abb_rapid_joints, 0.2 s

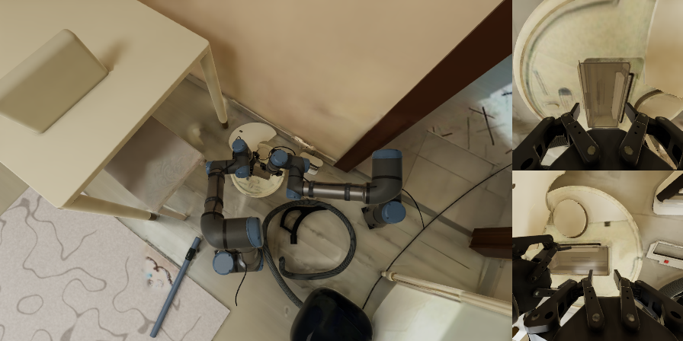R joints -25 -120 -83 -60 89 102, 422 104 138, 6 11 -99, -61 -79 -13, 45. L joints -102 -109 -103 -67 75 295, 480 172 96, -19 -22 -96, 80 -60 -2, 88. Camera 74 272 1504, 27 -7 -96, -27 -96 -1
T_ROB_R: MoveAbsJ [-25.1,-119.7,-82.5,-60.3,89.4,101.6], vmax, fine, tool0;
T_ROB_R: g_MoveTo 44.5;
T_ROB_L: MoveAbsJ [-101.7,-108.9,-102.9,-66.8,75.2,295.3], vmax, fine, tool0;
T_ROB_L: g_MoveTo 87.6;

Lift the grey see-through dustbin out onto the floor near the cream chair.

T_ROB_R: MoveAbsJ [-26.1,-122.7,-82.9,-56.7,89.4,99.1], vmax, fine, tool0;
T_ROB_R: g_MoveTo 44.2;
